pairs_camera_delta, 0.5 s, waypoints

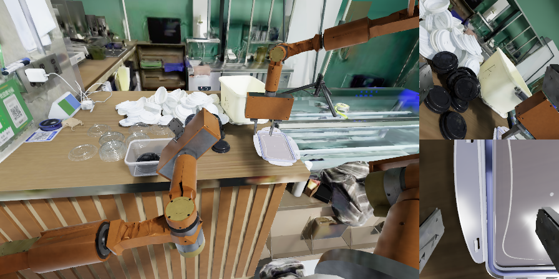R 206 -29 772, -1 83 56, 100 6 -7, 52. L -52 -47 531, -3 -55 84, 68 -63 -38, 62. Base. Head -32 34. Camera 460, 4 -83 -56

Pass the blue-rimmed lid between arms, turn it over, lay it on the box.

R: position x=+0 y=+0 z=+0 rotation rx=+0.0 ry=+0.1 rz=+0.0 grip=-2 | L: position x=+9 y=-8 z=-1 rotation rx=+0.6 ry=+0.1 rz=+0.6 grip=-2 | base forward=+0 left=+0 turn_left=-0.1 | head pan=+0.0 tilt=-0.1
